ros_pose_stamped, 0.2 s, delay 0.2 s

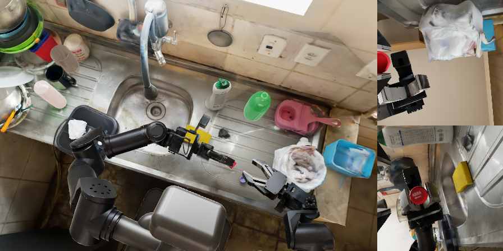R 311 -144 202, 27 92 -28, -92 33 21, 52. L 312 -75 155, -3 -100 1, -10 1 100, 28. Camera 124 5 1201, 24 10 -96, 38 -93 -1
right_pose: {position: {x: 0.3114, y: -0.1441, z: 0.2023}, orientation: {x: -0.406, y: 0.688, z: 0.410, w: 0.441}}
right_gripper: {position: 0.0522}
left_pose: {position: {x: 0.3116, y: -0.0747, z: 0.1554}, orientation: {x: 0.701, y: -0.045, z: 0.024, w: 0.711}}
left_gripper: {position: 0.0281}

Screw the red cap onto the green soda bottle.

right_pose: {position: {x: 0.3090, y: -0.1398, z: 0.2009}, orientation: {x: -0.457, y: 0.669, z: 0.380, w: 0.447}}
right_gripper: {position: 0.0513}
left_pose: {position: {x: 0.3158, y: -0.0759, z: 0.1629}, orientation: {x: 0.664, y: -0.009, z: 0.014, w: 0.747}}
left_gripper: {position: 0.0000}
